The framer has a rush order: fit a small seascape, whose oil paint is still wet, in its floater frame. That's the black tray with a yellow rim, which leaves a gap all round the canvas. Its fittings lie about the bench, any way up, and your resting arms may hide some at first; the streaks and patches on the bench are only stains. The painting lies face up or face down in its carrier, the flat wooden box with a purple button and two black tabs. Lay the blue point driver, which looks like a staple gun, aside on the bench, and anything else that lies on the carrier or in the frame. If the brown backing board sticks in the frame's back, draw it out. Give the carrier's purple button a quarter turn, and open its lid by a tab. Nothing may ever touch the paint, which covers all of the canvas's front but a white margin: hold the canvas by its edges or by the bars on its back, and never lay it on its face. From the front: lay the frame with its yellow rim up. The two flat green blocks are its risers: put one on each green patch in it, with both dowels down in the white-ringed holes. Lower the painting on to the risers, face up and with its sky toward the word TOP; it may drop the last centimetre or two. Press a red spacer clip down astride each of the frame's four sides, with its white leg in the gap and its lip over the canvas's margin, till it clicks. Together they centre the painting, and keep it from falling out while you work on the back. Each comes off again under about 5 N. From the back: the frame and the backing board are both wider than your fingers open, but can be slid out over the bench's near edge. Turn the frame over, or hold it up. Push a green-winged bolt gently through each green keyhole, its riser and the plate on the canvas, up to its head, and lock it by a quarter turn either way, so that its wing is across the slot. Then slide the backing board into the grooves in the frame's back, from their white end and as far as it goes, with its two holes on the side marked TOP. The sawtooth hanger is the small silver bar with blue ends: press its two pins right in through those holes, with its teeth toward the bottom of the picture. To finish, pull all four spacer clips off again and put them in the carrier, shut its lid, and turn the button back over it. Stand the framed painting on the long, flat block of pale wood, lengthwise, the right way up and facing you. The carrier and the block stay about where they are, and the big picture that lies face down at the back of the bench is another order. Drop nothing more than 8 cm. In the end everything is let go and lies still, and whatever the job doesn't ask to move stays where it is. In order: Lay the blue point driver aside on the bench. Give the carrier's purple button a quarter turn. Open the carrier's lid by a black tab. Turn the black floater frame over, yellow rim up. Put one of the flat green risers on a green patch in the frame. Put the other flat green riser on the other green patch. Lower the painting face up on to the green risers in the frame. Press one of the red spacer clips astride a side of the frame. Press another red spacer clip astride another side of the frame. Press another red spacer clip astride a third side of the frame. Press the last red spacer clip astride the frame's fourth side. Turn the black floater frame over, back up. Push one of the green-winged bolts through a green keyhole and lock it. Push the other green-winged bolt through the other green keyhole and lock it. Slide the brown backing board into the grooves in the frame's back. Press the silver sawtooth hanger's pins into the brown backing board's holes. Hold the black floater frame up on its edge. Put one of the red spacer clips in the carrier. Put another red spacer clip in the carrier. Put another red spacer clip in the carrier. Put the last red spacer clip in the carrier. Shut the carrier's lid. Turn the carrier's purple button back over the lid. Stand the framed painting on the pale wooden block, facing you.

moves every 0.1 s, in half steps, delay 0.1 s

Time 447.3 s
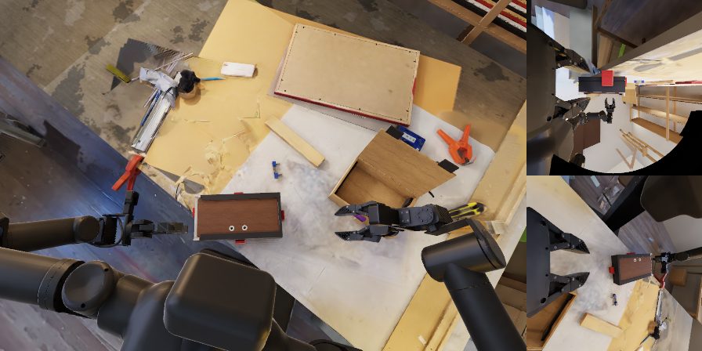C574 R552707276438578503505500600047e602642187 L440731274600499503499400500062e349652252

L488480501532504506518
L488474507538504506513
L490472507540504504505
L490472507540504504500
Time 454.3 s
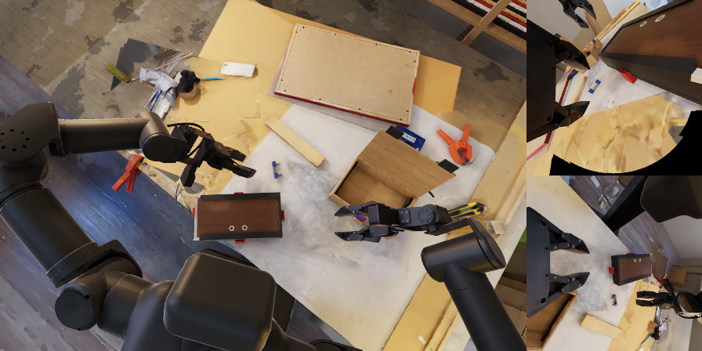C574 R552707276438578503505500600047e602643187 L493725324572570498459545579079e382635298

L538518500532520504500
L538518498532520504500
L524508497518512501500
L520510495514510501500
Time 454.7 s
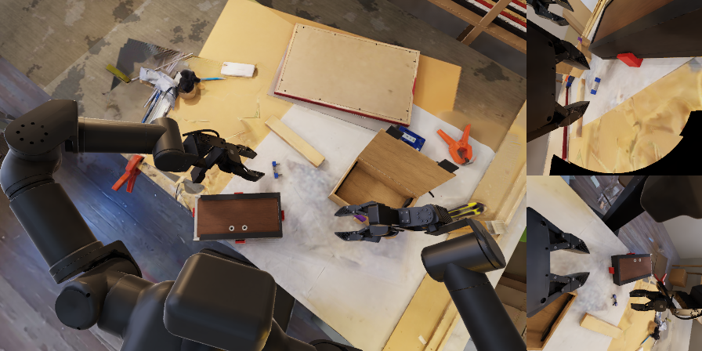C574 R552707276438578503505500600047e602643187 L500729324570571504470524592079e388635302

L524510501520512501500
L524510497518512503500
L514506499510506503500
L512504499508506500500
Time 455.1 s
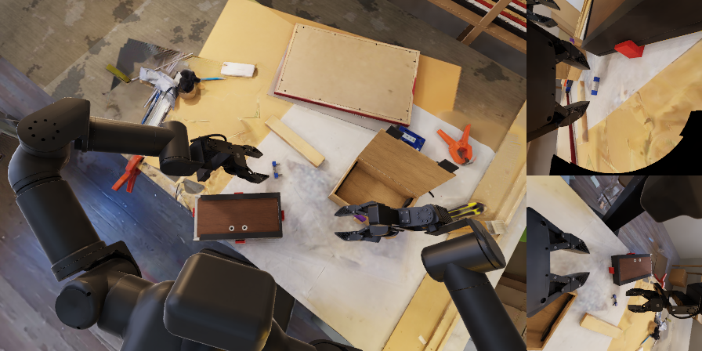C574 R552707276438578503505500600047e602643187 L504730325569571508477512596079e392635304

L512506501510508501500
L512508501510506501500
L510506501510504501500
L508506498508506500500
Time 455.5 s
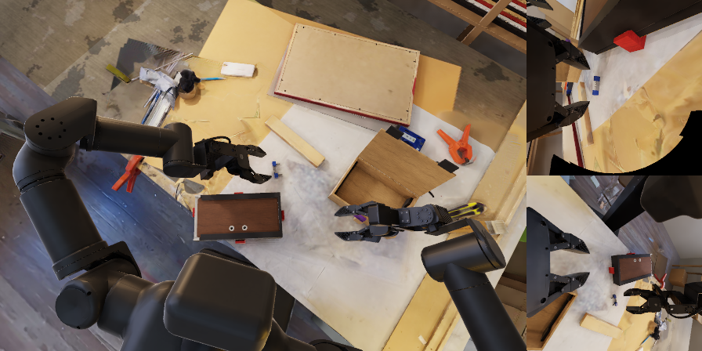C574 R552707276438578503505500600047e602643187 L506731326570571510480505598079e394635305

L510506499508506500500
L508508500508504500500
L504506498
L500504498
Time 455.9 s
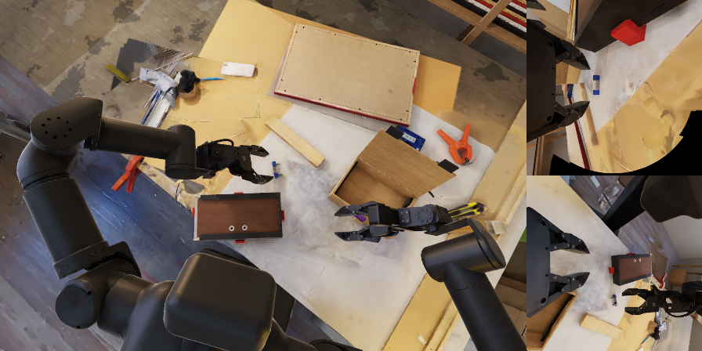C574 R552707276438578503505500600047e602643187 L508732326570570512484500599079e396635306

hold
hold
L514510499
L524518499500502502500
L520514499
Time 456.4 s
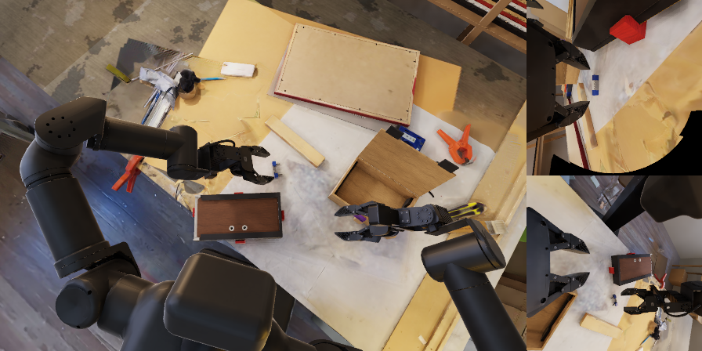C574 R552707276438578503505500600047e602643187 L510734326570571511485499599079e398636307

L514514501
L510518503
L508518500
L508512500
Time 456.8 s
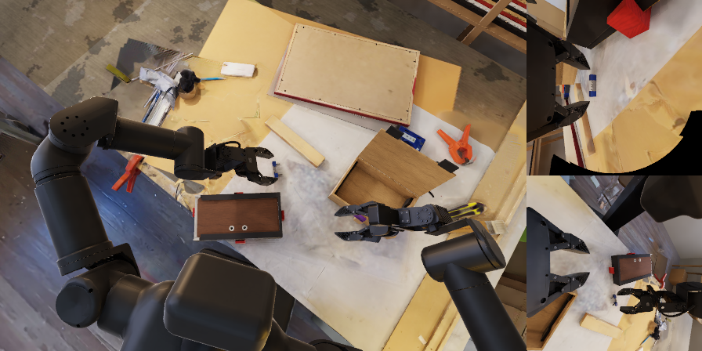C574 R552707276438578503505500600047e602643187 L512737326569571511485500599079e402637308

L508510500
L508510502
L506510502
L506508502
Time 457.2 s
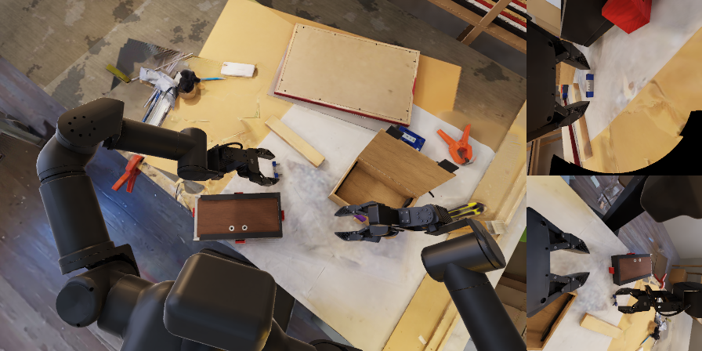C574 R552707276438578503505500600047e602643187 L514739326569571511485500599079e404639309

L506506500
L504504500500502500460
L502502500500502500460
L500500502500500500460
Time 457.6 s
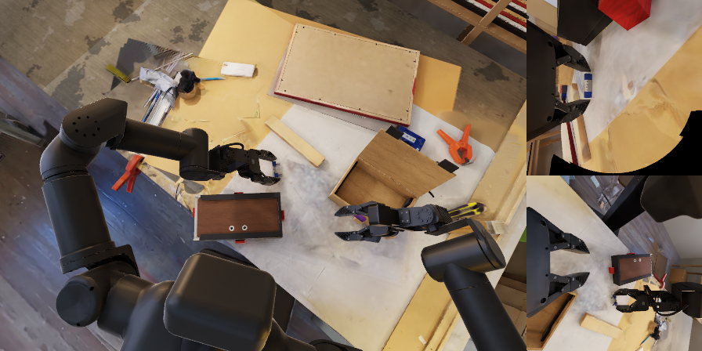C574 R552707276438578503505500600047e602643187 L514740326570571510486500599059e404640309

L500500500500500500460
L500500500500500500460
L500500500500500500460
hold
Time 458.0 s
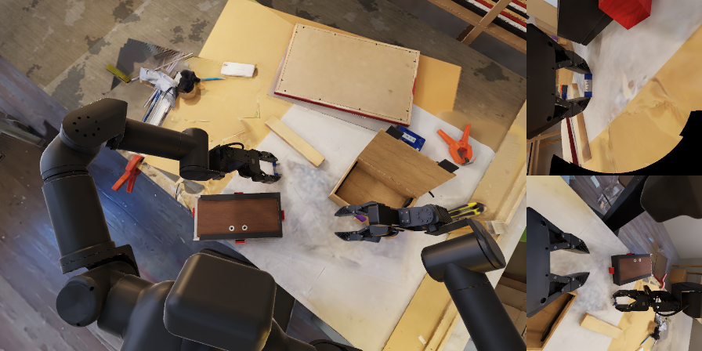C574 R552707276438578503505500600047e602643187 L514740326570571510486500599059e404638309

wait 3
L500466500
L498432498498498502490
L496414494490488507490
L491418485481482515490
L491422481479482519490
